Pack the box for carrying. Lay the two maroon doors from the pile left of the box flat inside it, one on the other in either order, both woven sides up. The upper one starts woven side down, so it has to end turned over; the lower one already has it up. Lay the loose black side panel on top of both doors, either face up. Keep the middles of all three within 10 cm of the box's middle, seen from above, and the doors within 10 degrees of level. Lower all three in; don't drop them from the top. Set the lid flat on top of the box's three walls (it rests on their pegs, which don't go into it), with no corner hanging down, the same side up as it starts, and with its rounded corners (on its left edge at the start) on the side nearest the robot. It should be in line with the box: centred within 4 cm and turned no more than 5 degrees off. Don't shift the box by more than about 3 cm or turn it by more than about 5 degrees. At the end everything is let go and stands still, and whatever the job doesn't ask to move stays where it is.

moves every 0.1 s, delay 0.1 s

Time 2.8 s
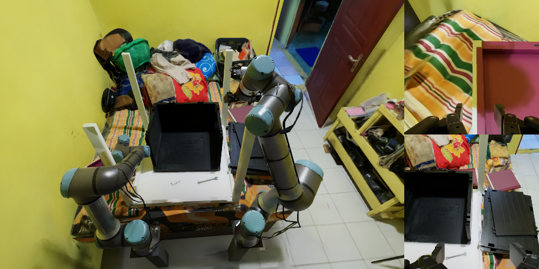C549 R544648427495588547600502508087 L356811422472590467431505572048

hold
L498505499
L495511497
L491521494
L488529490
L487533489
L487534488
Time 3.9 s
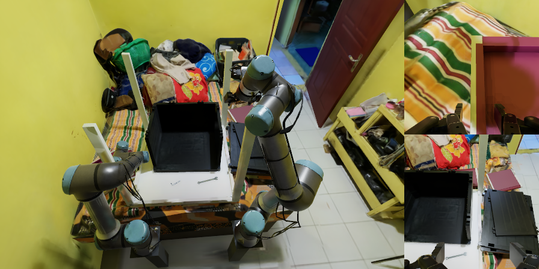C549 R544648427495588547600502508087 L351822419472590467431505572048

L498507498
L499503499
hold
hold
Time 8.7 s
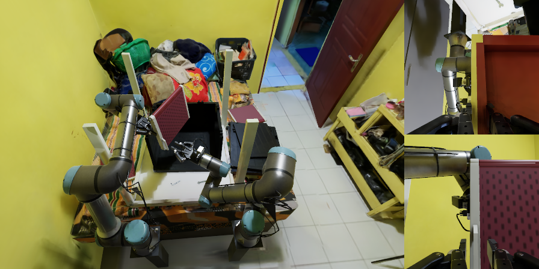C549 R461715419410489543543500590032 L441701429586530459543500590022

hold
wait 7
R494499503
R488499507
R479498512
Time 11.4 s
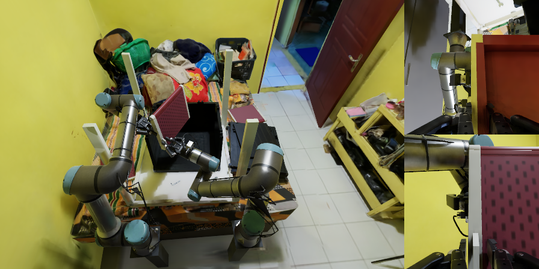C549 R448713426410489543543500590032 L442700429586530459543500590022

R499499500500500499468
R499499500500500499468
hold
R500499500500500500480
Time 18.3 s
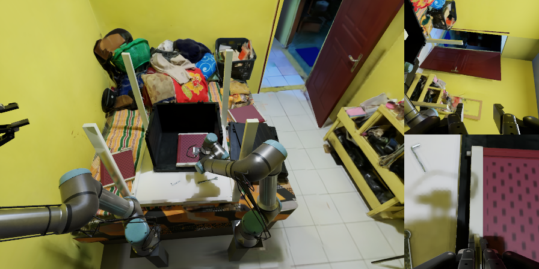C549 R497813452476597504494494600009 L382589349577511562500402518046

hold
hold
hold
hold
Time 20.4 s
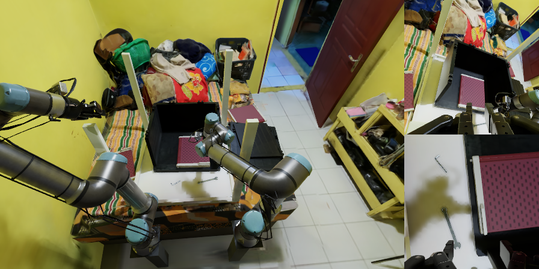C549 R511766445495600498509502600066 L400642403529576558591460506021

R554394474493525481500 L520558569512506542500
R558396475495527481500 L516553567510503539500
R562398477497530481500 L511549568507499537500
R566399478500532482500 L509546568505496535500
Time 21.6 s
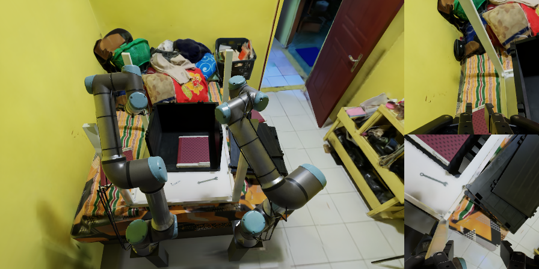C549 R558699429519598495580487559066 L401686455454570555587547512021

R589472491512552520500 L470582583488493512500
R588479495511552521500 L468583581488494512500
R587491501508553521500 L466586578489494513500
R587500507506554520500 L464588576489494513500
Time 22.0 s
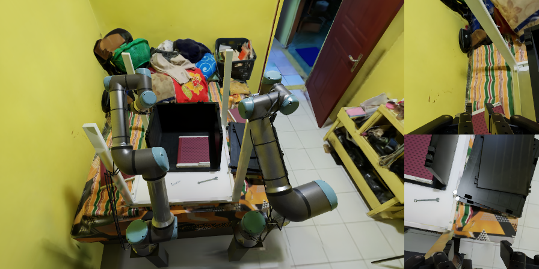C549 R580692428502600500598498520066 L393706475444570544581558512021

R586517518502554517500 L459591569489495513500
R585532527498553513500 L456593563488496513500
R582548537493551508500 L449596551486497512500
R579560544490549504500 L443598541484497511500
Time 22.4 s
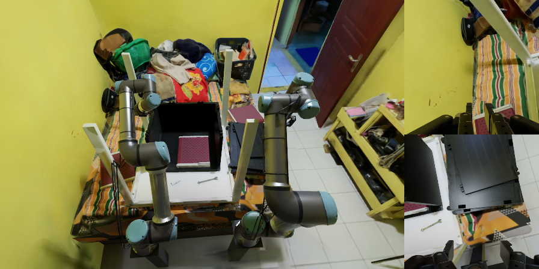C549 R600694432489599505596512476066 L384727492435567535574567509021

R575569549488546501500 L438600526480499508500
R572575552487543498500 L435600514476501506500
R570580553487541497500 L434600503470506502500
R568583554488538496500 L434600495465511499500
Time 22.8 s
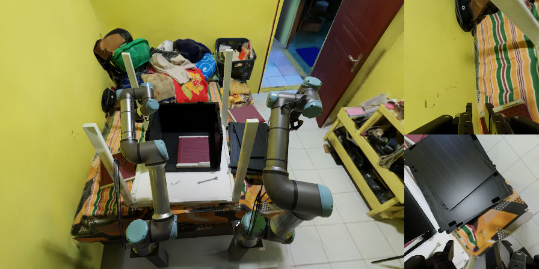C549 R617709444488599500579510440066 L369751500429567524569573499021

R567586554489536496500 L438600491461518497500
R565587554490534495500 L442599488458524495500
R564589553491533495500 L447598488458529493500
R563590553492531495500 L451597489458534491500
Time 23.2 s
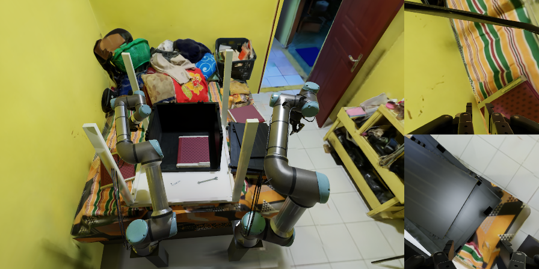C549 R632729457491599494558500418066 L354774498433573511568566468021

R561592551494530496500 L454595490460538490500
R560594550495528496500 L456593491462541488500
R556598546496526497500 L459584492468542488500
R553601543497525497500 L463578492472541487500
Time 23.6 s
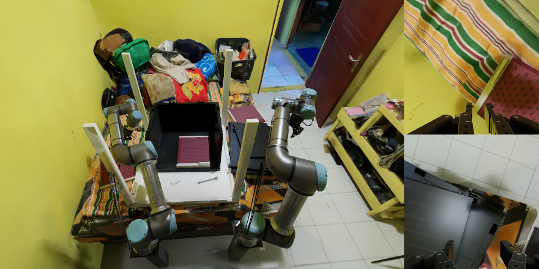C549 R646751470492599490536494407066 L343797495442581503556543429021

R545606535498521497500 L469563493479536489500
R538610528499519497500 L475551494484530491500
R526608516499514498500 L484535495489520494500
R516604507499510499500 L490522497494513496500
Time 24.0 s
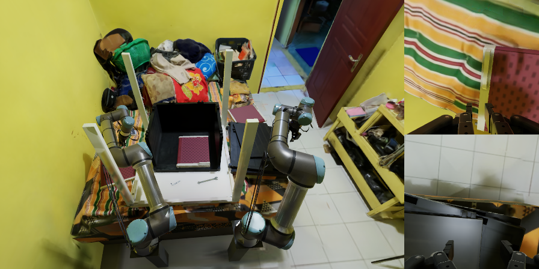C549 R657776480493599490518491402066 L335813494451587503534523409021

R509588500499506499500 L495513498496507498500
R504573496500503500500 L497507499498503499500
R502550495 L499504499
R502531496 L499503499
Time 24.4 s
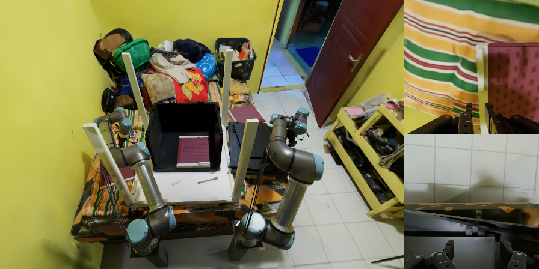C549 R659797482493599490512491401066 L333816493453588504527518405021

R502518497
R502510497
R502506498
R502504498
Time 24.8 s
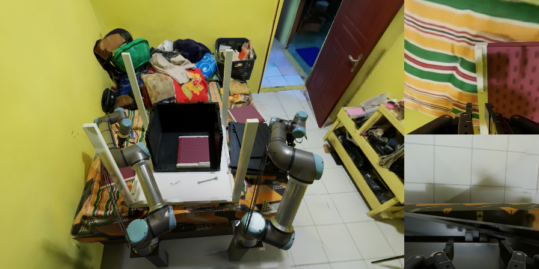C549 R659803481493599490512491401066 L333817493454589503527518405021

R502503498
R502501499
hold
hold
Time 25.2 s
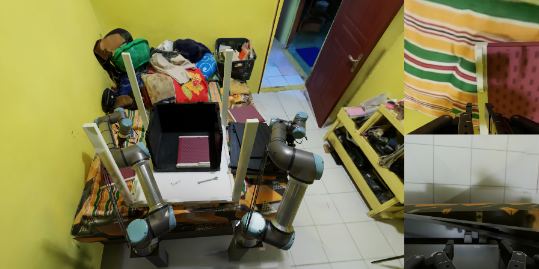C549 R660803481493599490512491401066 L333817493454589503527518405021

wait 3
R499506500 L500506501
R499513500 L500512502
R499524499 L500521502501500500500
R498533498499500500500 L500529502
R498536497 L500532502
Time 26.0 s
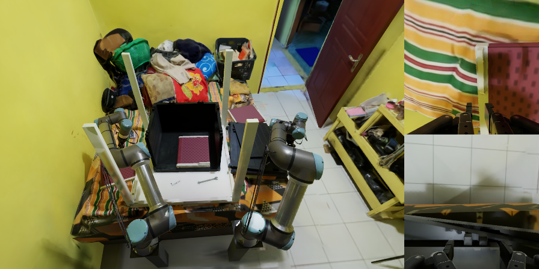C549 R660806481493599490512491401066 L333819493453588504527518405021

R497537497 L500533501
R497533497 L500530501
R497529497 L500527500
R497520498 L500519500
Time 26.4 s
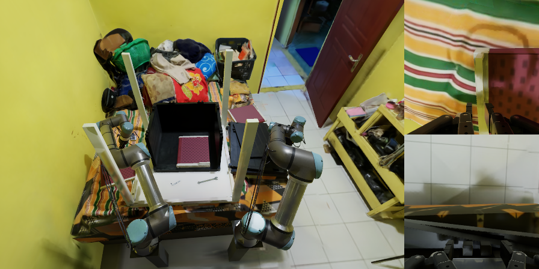C549 R660814480493599490511490401066 L333826494453588504527519406021

R497513499 L500513500
R498508500 L500508500
R498505500 L501505499
R498503500 L501503499
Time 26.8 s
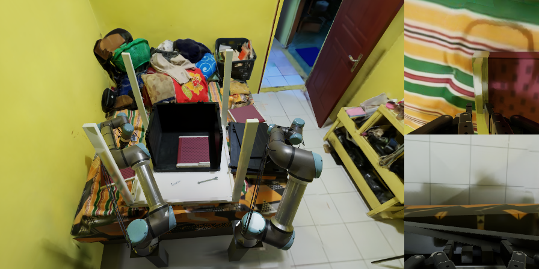C549 R659818480493599489511490401066 L333830494453588504527519406021

R498502500 L501502499
R498501500
R498500501
hold
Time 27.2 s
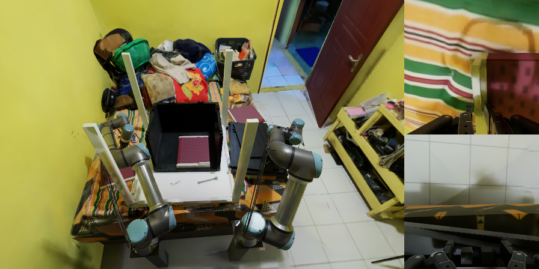C549 R659819479493599489511490401066 L333831493454589504527518406021

hold
hold
hold
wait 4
R501499500500500500460 L500500500500500500479
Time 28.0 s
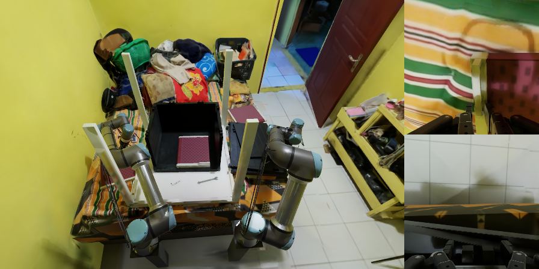C549 R659818480493599489512490401066 L333830493454589504527519406021

R501498500500500500460 L499499500500500500479
R500498500500500500460 L499486501500500500479
R500499499 L500473501
R500488498497501499460 L502453502497504503489
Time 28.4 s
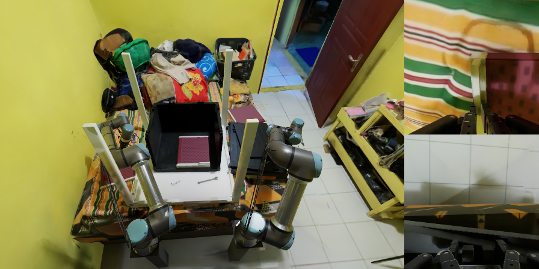C549 R659818480493599489512490401048 L333830494454589504527518406011

R499478498493501499460 L504436503494508506489
R495466493489503499460 L509424504490513512490
R490458489487504498460 L514416506488518517490
R485456482486506498490 L518411508488519521491
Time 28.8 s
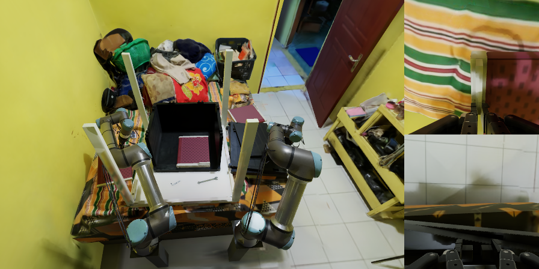C549 R659814479493599484510485402043 L334816494450586503521515403009

R481455476486508498490 L521407510489520523492
R477457472487510499490 L523402513493517524492
R474459469488511499490 L525399515496515524492
R471462467489512499490 L528396516501513523492
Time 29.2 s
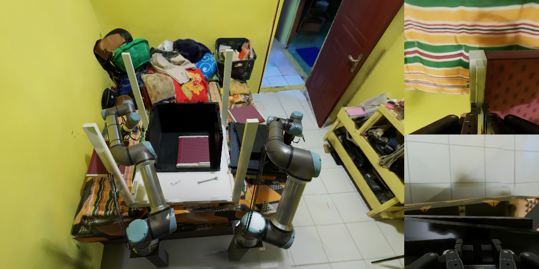C549 R655804474493596473504474404043 L338794497436576505503509400009

R469464466490512499490 L531394516504511521492
R467466465491513499490 L537394513507511517492
R466469464491514499490 L543395510508511512492
R464471463492514500490 L554400506506514509492
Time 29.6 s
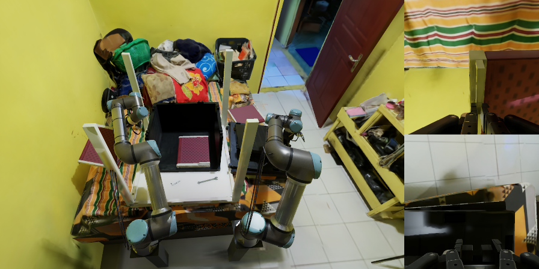C549 R648795466491594466494465406043 L345769501424564513491510401009

R463472463492515500490 L564405503504516507492
R462474464492515500490 L573412499501519505492
R461475464493516500490 L580417495498521503492
R463478467494515500490 L584423488496524499492
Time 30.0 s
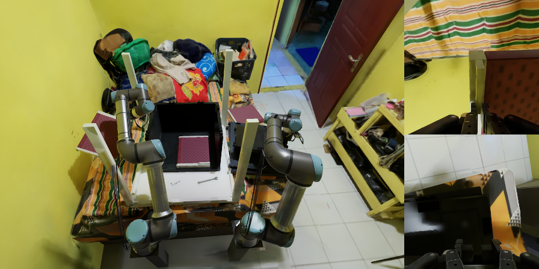C549 R639788457487591461482459410043 L360745502423558526478513403009

R466481470494514500490 L587426483494527496492
R475486478496510500490 L591434477491530494492
R483491486497506500490 L595442473489532493492
R490495492499503500490 L599458470486534493492
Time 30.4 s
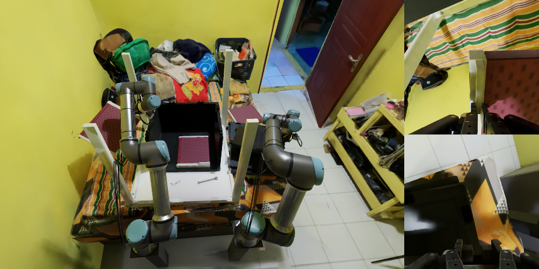C549 R632784450482589459472455415043 L381728499431562539458509410009

R495497496 L602471469483534494492
R497499498 L605485470482534496492
R498499499 L606496471481533497492
L607505473482532499492
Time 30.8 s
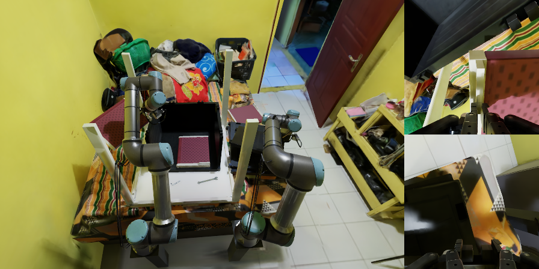C549 R630783449482589458470454416043 L405719493447570547435502424009

L606511474482531500492
L606516477484530502492
L606521478486529503492
L605525480487529505492
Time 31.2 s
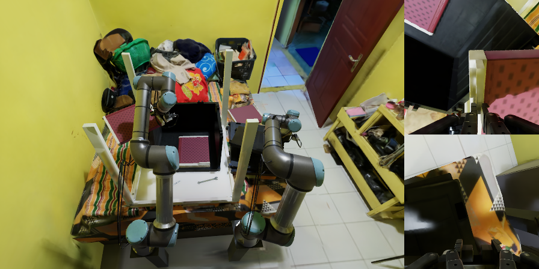C549 R630783448482589458470455416043 L431721487460578549417493444009

L604529482489529507492
L603533483490529509492
L602536484491529510492
L600541486492529512492
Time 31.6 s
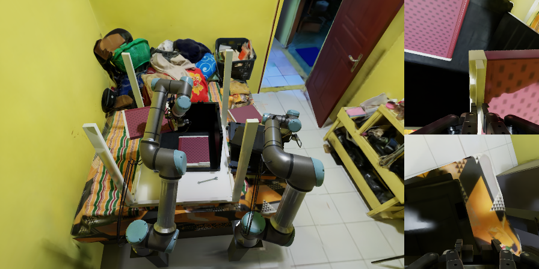C549 R630783448482589458470455416043 L456727483468581550407484467009

L598545487492530513492
L595552489493529513492
L592558491494529513492
L584567496494524507492
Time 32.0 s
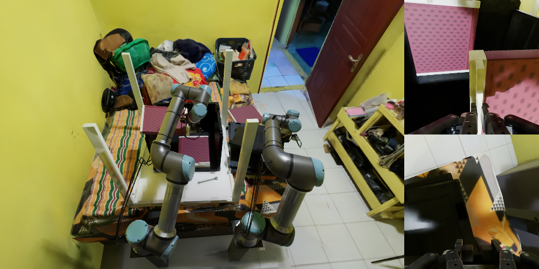C549 R630783448482589458471455416043 L480737481473581552404473492009

L576575500494520501492
L559582506493513492492
L545586511491507485492
L529591513490502480492
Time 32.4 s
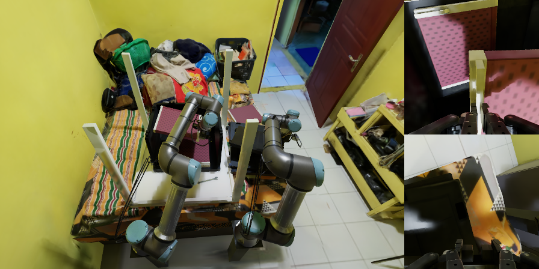C549 R630783449482589459471455416043 L498753481481583552405472510009

L517594515490498478492
L509593512491496481492
L504591509492496484492
L501578504495496489492
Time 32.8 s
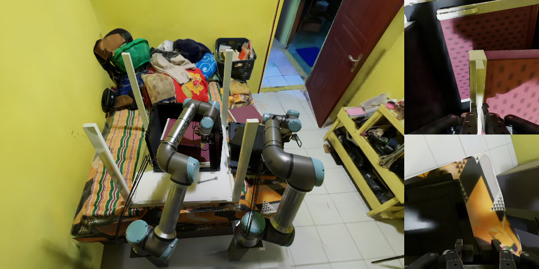C549 R630783449482589458471455416043 L504775484495589545401489511009

L500566501497498493492
L499546499498498496492
L499529499
L499515499
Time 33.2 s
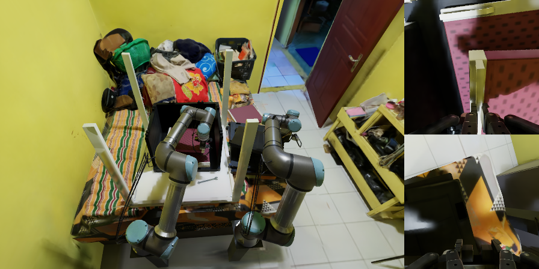C549 R630783449482589458471455416043 L504791485501591542400497509009

L499508499
L499504500
L499502500
hold
